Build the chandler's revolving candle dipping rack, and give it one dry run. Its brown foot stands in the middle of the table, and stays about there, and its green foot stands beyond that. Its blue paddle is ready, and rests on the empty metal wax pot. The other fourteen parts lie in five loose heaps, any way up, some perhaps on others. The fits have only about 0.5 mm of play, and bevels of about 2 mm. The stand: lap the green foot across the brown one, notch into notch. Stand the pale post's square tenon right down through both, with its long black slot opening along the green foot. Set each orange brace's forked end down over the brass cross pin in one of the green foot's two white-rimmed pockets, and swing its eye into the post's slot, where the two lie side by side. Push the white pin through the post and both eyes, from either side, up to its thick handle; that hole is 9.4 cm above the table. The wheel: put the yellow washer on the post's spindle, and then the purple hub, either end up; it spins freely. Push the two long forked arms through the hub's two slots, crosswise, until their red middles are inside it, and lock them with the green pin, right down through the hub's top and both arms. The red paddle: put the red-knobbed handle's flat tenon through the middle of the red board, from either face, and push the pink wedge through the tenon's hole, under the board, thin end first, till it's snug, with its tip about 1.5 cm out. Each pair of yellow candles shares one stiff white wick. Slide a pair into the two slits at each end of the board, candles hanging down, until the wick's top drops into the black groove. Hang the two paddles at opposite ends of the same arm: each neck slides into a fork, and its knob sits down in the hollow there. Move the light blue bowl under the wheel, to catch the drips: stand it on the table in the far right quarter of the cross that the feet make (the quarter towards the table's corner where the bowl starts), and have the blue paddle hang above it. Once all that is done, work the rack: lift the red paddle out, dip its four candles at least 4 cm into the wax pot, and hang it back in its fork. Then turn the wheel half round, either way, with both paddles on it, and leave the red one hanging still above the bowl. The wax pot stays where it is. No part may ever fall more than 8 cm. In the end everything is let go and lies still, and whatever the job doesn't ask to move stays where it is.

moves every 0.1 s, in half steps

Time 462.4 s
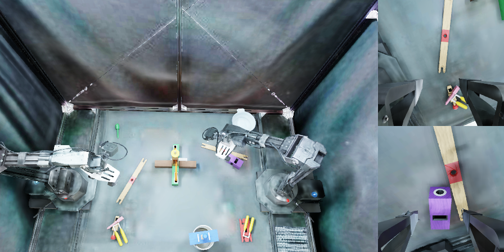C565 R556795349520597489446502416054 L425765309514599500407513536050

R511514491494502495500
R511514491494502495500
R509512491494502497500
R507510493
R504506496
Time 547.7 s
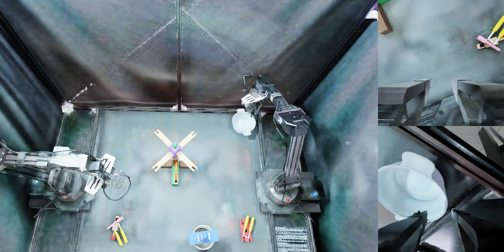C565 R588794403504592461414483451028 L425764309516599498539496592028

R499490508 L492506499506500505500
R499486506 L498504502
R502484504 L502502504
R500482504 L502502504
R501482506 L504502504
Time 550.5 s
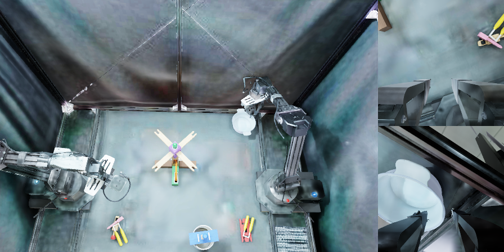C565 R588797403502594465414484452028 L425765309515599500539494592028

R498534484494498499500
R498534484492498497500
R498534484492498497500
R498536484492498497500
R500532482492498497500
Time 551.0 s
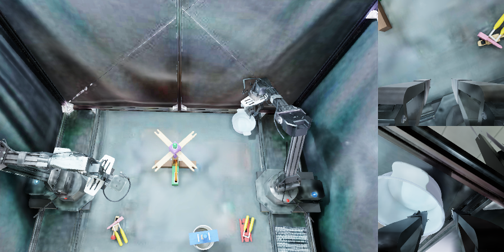C565 R588799403502594466414485452028 L425765309515599500539494592028

R498528484492498497500
R500526484492498497500
R500526484492498497500
R498526484492498497500
R497518488494500499500
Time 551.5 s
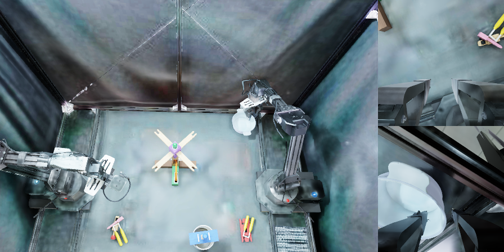C565 R587802401503593464414484452028 L425765309515599500539494592028

R499510492
R502506496
hold
hold
hold
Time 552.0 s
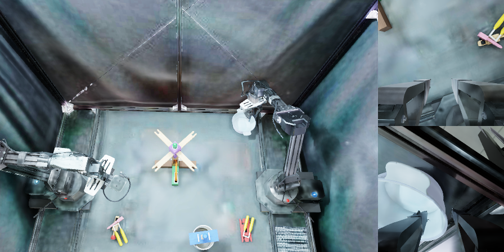C565 R587803401503593463414484452028 L425765309515599500539494592028

R500500500500500500472
R500500500500500500472
R500500500500500500486
hold
hold
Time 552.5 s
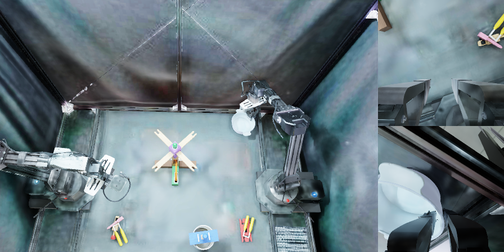C565 R587803401503593463414484452004 L425765309515599500539494592028

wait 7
R500486500
R500474502
R490456497
R482442498
R455442489506498501496
R434454479506496503496
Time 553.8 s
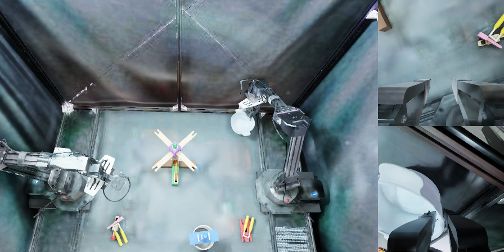C565 R584798398504592460413483453004 L425765309515599500539494592028

R432464476506494503496
R431472472506494503496
R433476468506496501496
R428480462
R446480476506498503496
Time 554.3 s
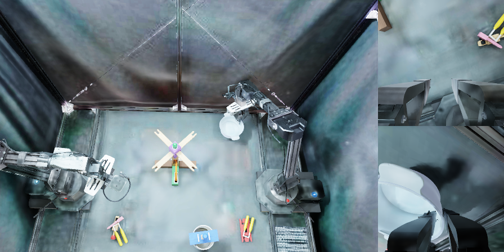C565 R569796391506592461415484450004 L425765309515599500539494592028

R449482474504496502496
R443482471
R430480464
R445480474506496505496
R446480476506496505496
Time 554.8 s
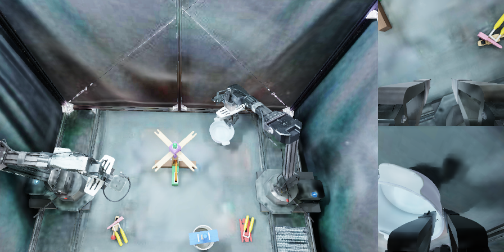C565 R557795384506592461416484448004 L425765309515599500539494592028

R441480473504498502496
R427480466
R444480476504496504496
R444482478506496505496
R438484477506498503496
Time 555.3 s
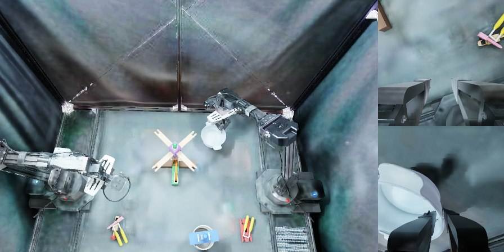C565 R546794378507592461416484448004 L425765309515599500539494592028

R423484471504496502497
R440488477504494504497
R444492476
R438492477
R431494472502498502497
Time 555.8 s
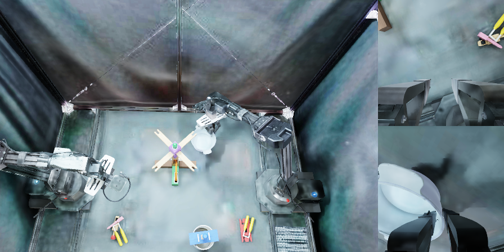C565 R534793372506593463417484446004 L425765309515599500539494592028

R444492476
R454498481
R461502488502498500497
R463504488
R467502488
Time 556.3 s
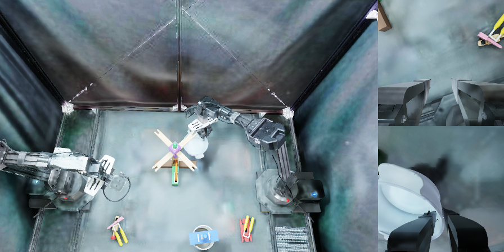C565 R524795367508592463418485445004 L425765309515599500539494592028

R473500491
R480504496
R486506500
R488508503
R490510501
